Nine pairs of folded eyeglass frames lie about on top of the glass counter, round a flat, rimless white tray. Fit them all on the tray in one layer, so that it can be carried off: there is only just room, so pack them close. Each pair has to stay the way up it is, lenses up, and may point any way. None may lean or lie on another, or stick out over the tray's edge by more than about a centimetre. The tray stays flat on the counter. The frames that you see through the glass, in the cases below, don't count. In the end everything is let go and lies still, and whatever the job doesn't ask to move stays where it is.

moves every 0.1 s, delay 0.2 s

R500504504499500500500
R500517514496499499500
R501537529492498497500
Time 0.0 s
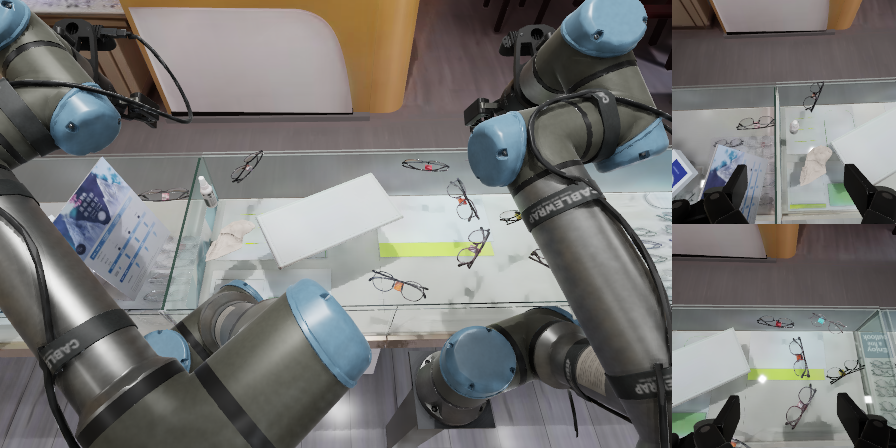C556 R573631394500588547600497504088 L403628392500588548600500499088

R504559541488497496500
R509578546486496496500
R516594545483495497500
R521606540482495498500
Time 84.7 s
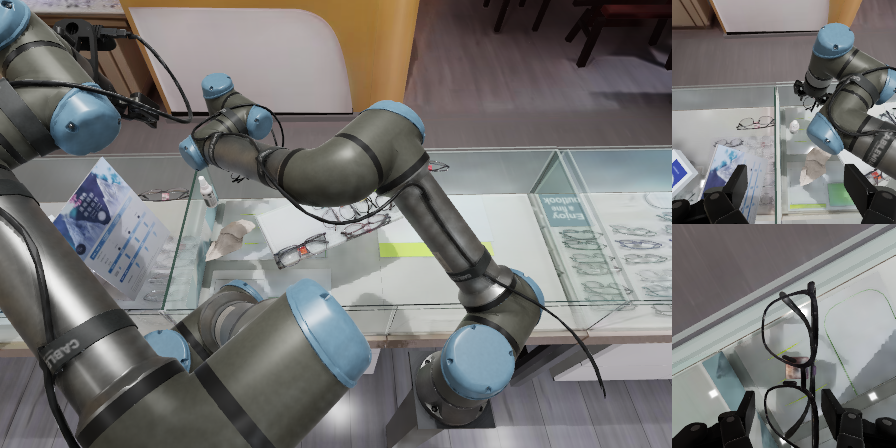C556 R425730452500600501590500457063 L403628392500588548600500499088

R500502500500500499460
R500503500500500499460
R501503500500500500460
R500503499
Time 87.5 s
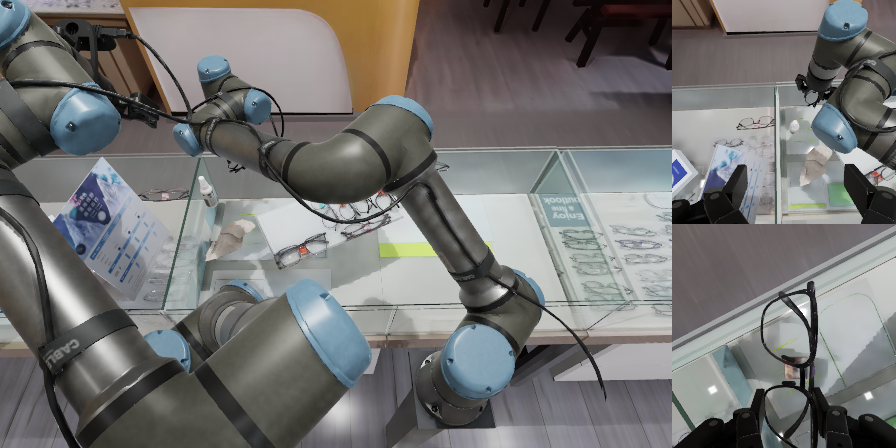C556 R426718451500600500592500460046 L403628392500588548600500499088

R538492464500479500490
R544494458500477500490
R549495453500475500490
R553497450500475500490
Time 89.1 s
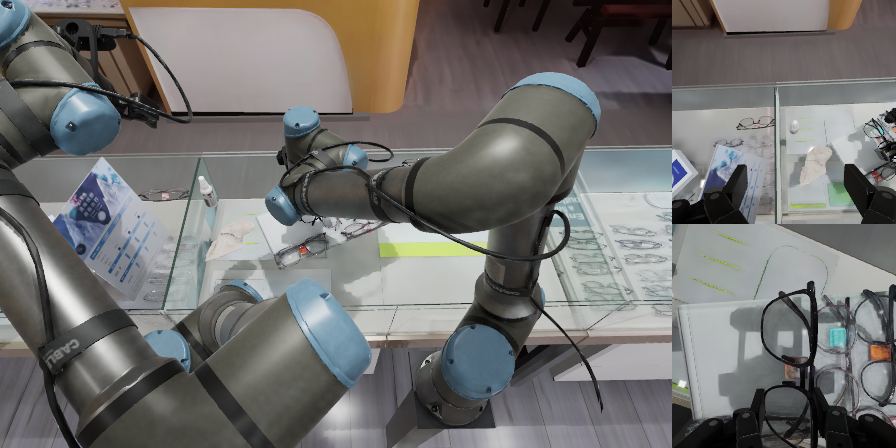C556 R480717405500600500592500540046 L403628392500588548600500499088

hold
R500505500
R500510500
R500515500
R501517500
R501517500
R501517500
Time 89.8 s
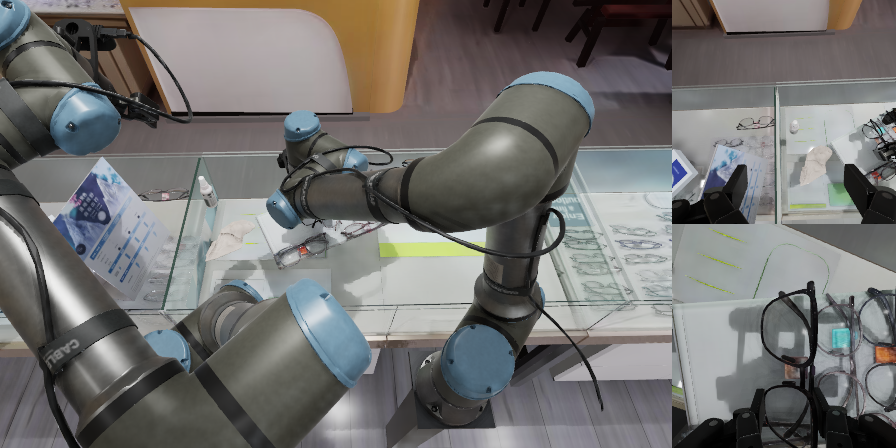C556 R480720405499600500592501540046 L403628392500588548600500499088

R500515500
R500514500
R501511499
R501509499
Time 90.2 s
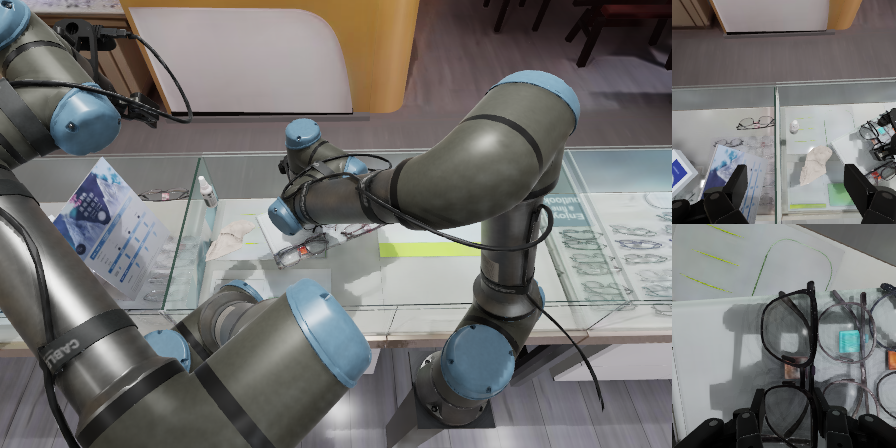C556 R480726405499600500592501540046 L403628392500588548600500499088

R501506499
R500504500
R500503500
hold
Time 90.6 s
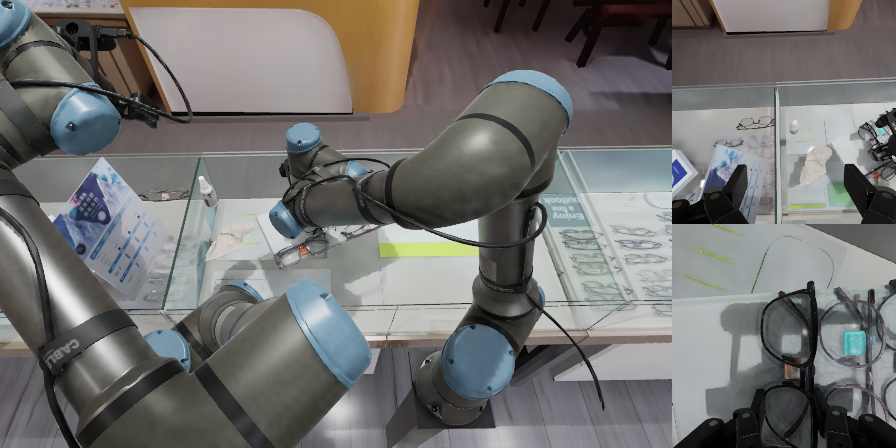C556 R480728405499600500592501540046 L403628392500588548600500499088

R500501500500499500514
R500500500500499500505
R500494500500500500505
R500488500
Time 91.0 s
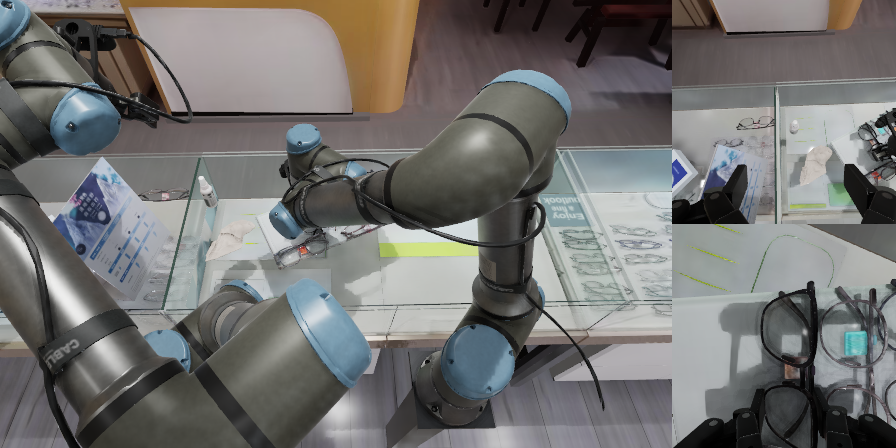C556 R480729405500600500591500540049 L403628392500588548600500499088

R500483500
R499487500
R499487500
R499486501
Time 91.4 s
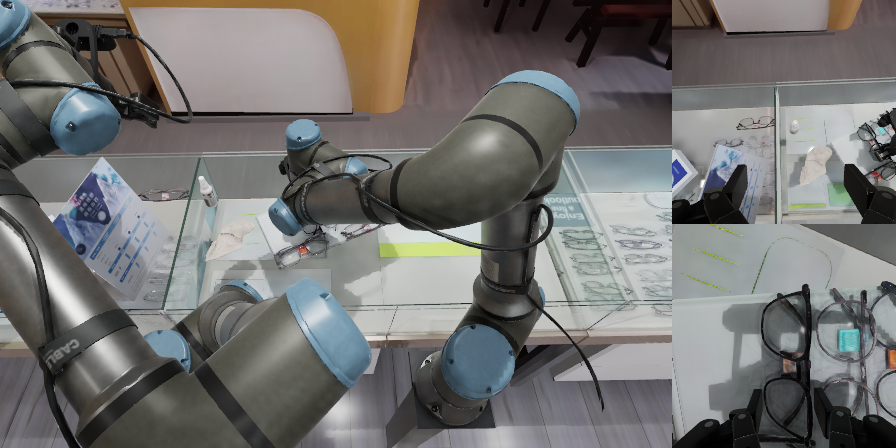C556 R480725404500600500592500540051 L403628392500588548600500499088

R499483501
R499483500
R500486500
R500492500
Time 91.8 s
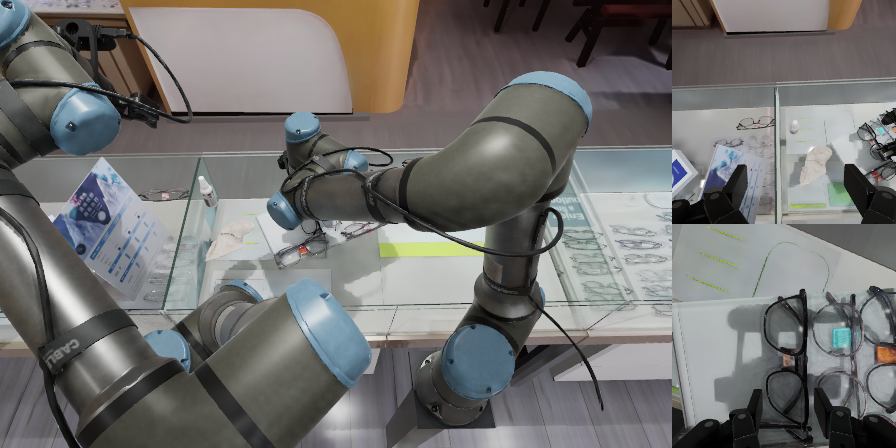C556 R480720404500600500592500540051 L403628392500588548600500499088

R499498500
R499500500
hold
R495499504500498500500
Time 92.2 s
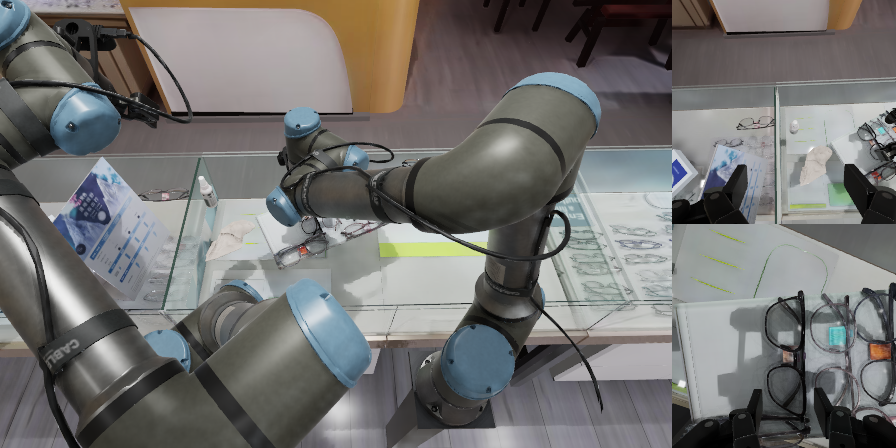C556 R480717404500600500592500540051 L403628392500588548600500499088

R491498508500496500500
R488497511500495500500
R488498511500495500500
R492499508500497500500
R492499508500497501500
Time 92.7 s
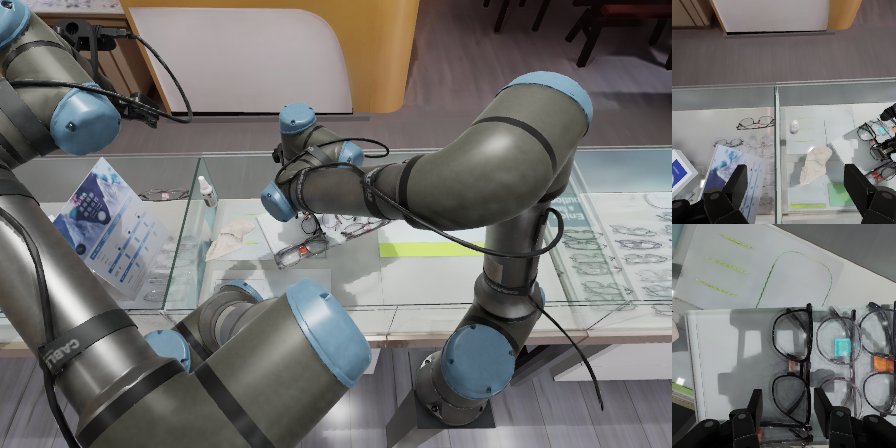C556 R477716407499600500590501544051 L403628392500588548600500499088

R491498509500497501500
R487498511500495501500
R488498511500495500500
R488499511500495500500
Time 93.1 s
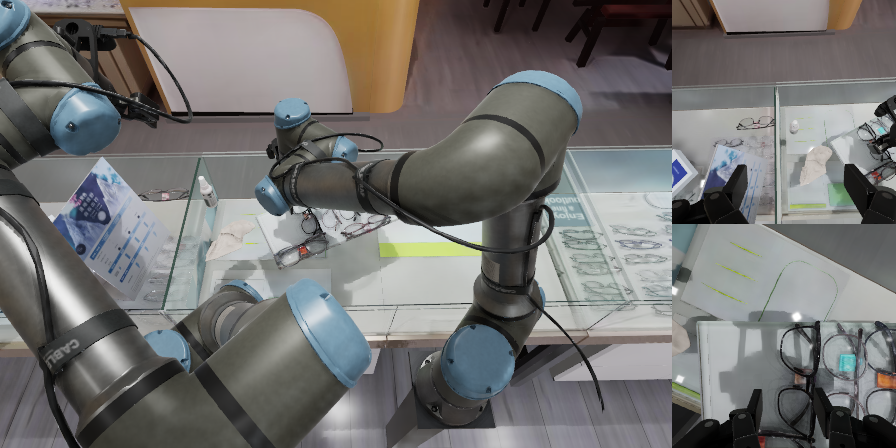C556 R473716410498600500588501548051 L403628392500588548600500499088

R488498511501496501500
R488499511501496501500
R489498510500496501500
R489498511500496500500
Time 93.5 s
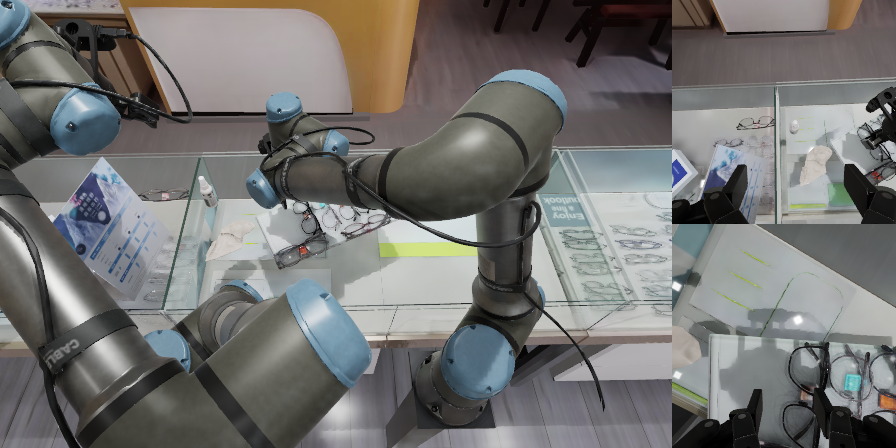C556 R469715414497600501585502553051 L403628392500588548600500499088

R489498511500497501500
R488499511501497501500
R488499511501496501500
R488499511501496500500
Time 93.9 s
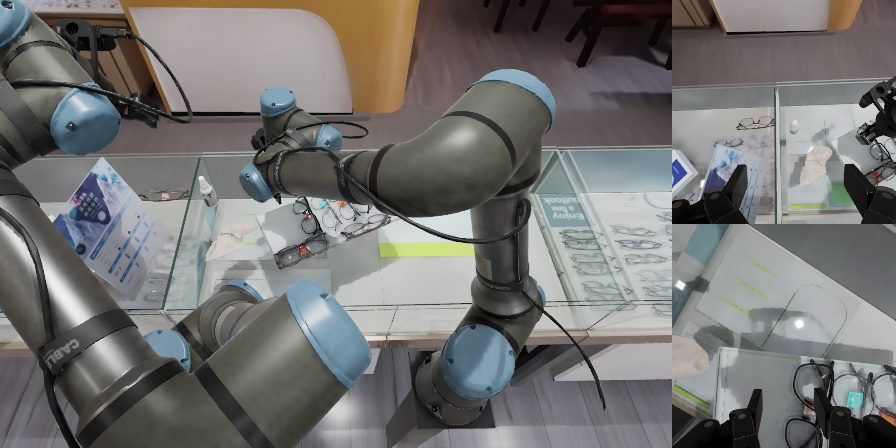C556 R464714418496600501582503557051 L403628392500588548600500499088

R488499511500496500500
R487499511500496501500
R488499510500496501500
R489499510501497501500
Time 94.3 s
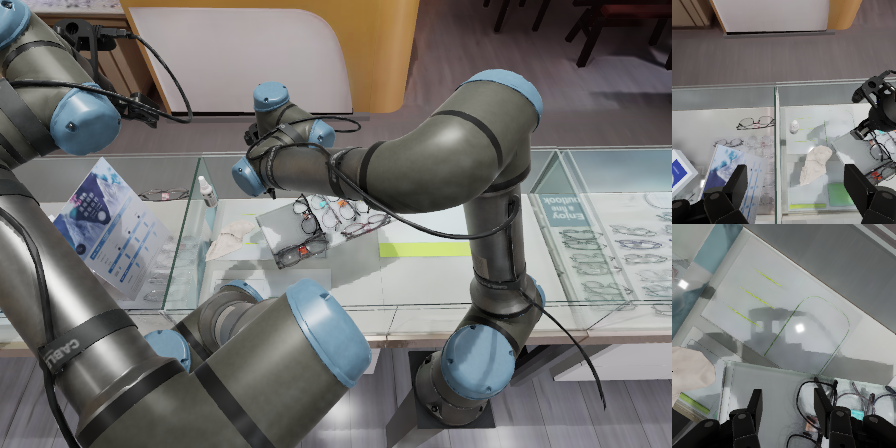C556 R460713421495600502580503560051 L403628392500588548600500499088

R489499511501497501500
R488499511501496501500
R487499512501496501500
R488499511500497501500
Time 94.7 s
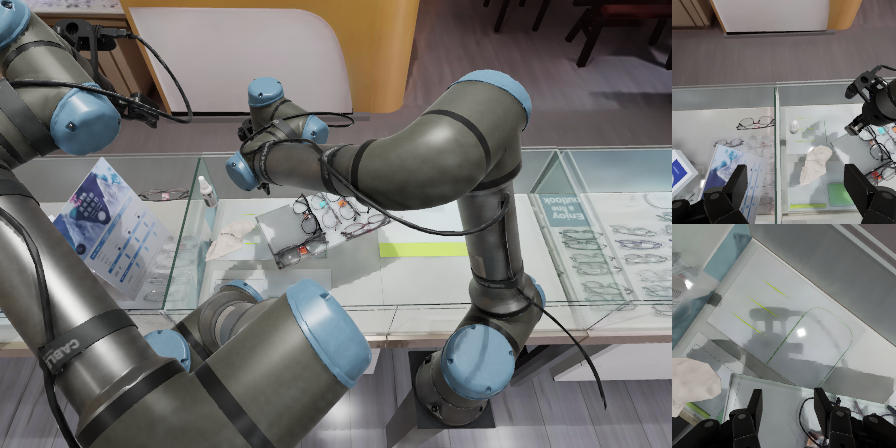C556 R456712425494600503577503564051 L403628392500588548600500499088

R488499511500497501500
R488499511500496501500
R489499510501496500500
R489500510501497501500
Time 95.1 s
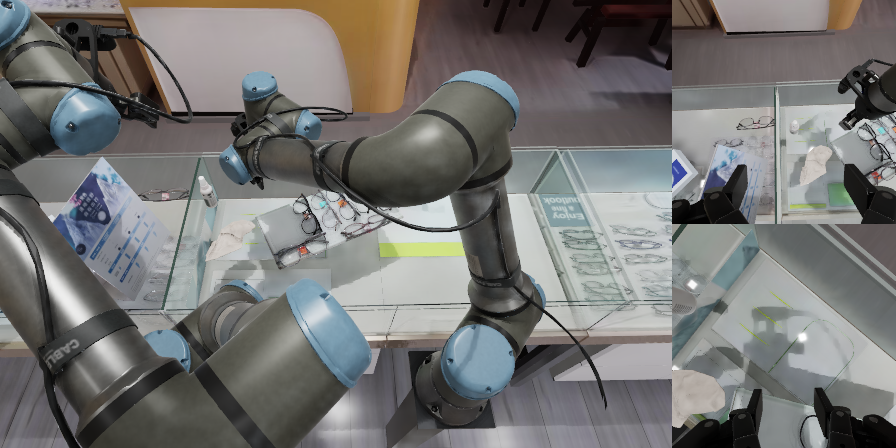C556 R451711429492600503574504567051 L403628392500588548600500499088

R488500510501497501500
R487500511501496501500
R487499511501496501500
R488500511501497501500
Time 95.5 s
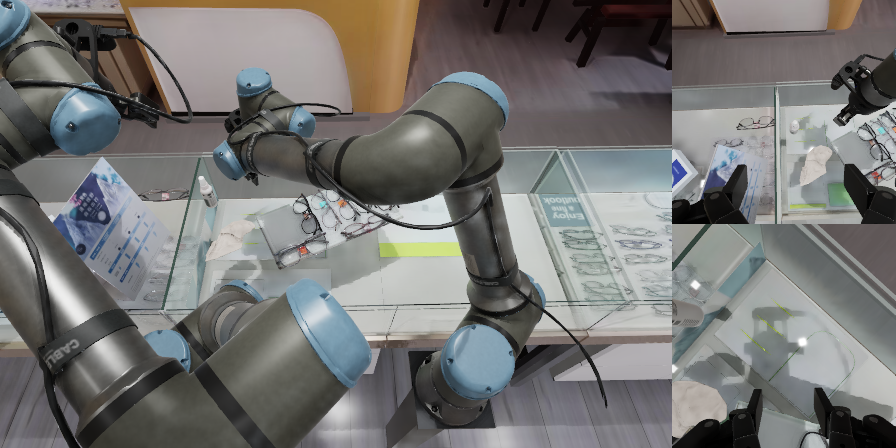C556 R446711433491599504571504570051 L403628392500588548600500499088

R487500511501497501500
R487500511501497501500
R488500510501496501500
R488500509501496501500
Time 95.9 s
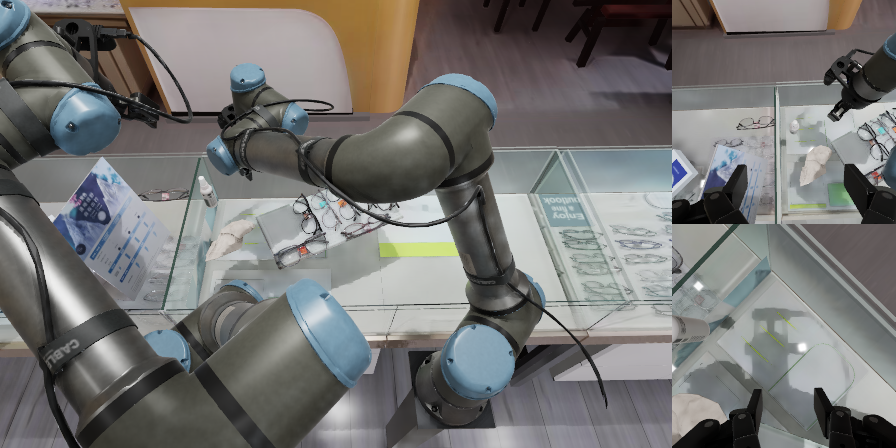C556 R442710436489599505568504573051 L403628392500588548600500499088

R488500509500496501500
R487500510500497501500
R487500510501496501500
R487500510501496501500
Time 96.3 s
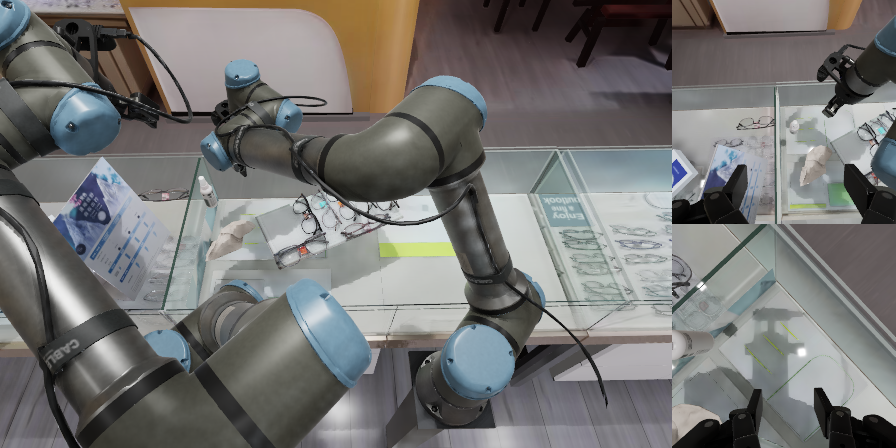C556 R437710440487599505564504576051 L403628392500588548600500499088

R487500510501496501500
R486501510501497501500
R488501509501497501500
R487501508501496501500
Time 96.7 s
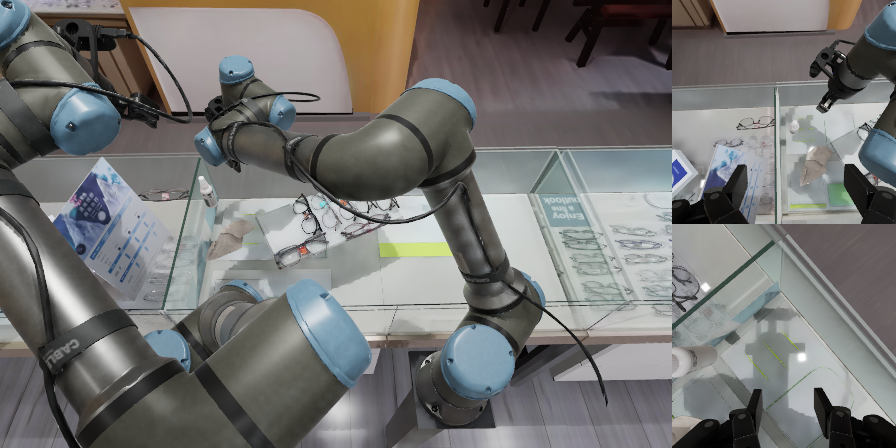C556 R432709443485599506561504579051 L403628392500588548600500499088

R486501508501496501500
R485501508501496500500
R485501508501496500500
R486501508501495501500
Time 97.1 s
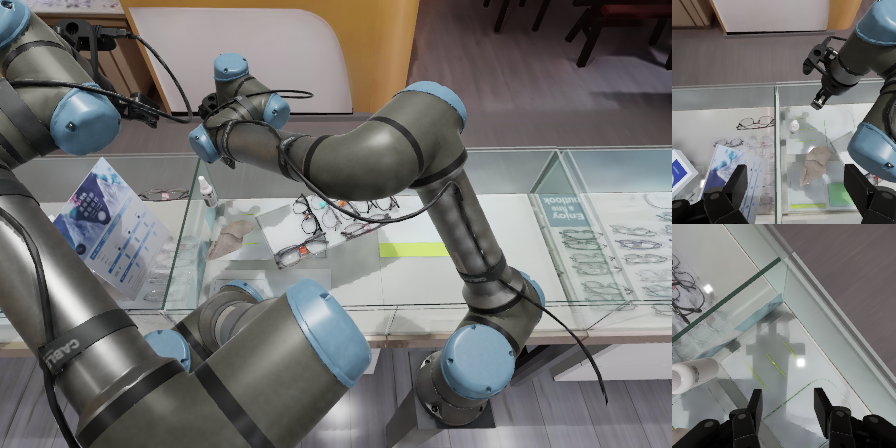C556 R428709446484598507557504582051 L403628392500588548600500499088

R486502509501495501500
R485501509501495501500
R487501508501496501500
R486502506501496501500
